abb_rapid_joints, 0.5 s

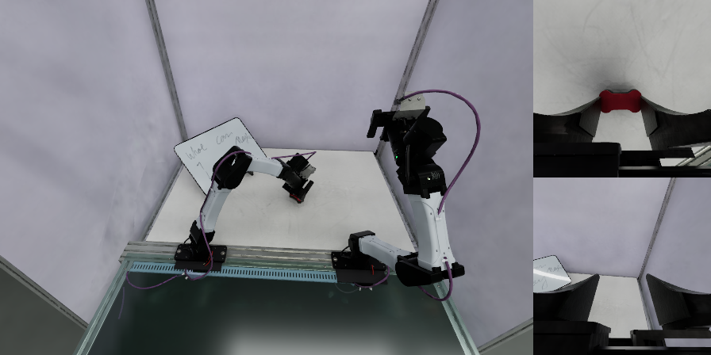R joints 16 37 86 -33 16 -12, 172 -312 533, 96 0 26, -4 -99 13, 88. L joints -52 121 87 -20 -3 -6, 320 -85 40, 40 -43 -81, -71 -71 2, 67. Camera -538 17 894, 75 4 -66, 6 -100 0
T_ROB_R: MoveAbsJ [16.4,37.4,86.2,-32.7,16.3,-12.3], vmax, fine, tool0;
T_ROB_R: g_MoveTo 87.6;
T_ROB_L: MoveAbsJ [-51.6,120.8,86.8,-20.1,-2.7,-5.8], vmax, fine, tool0;
T_ROB_L: g_MoveTo 66.7;

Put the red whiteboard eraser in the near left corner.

T_ROB_L: MoveAbsJ [-46.6,107.1,70.5,-16.1,-5.1,-10.0], vmax, fine, tool0;
T_ROB_L: g_MoveTo 62.1;
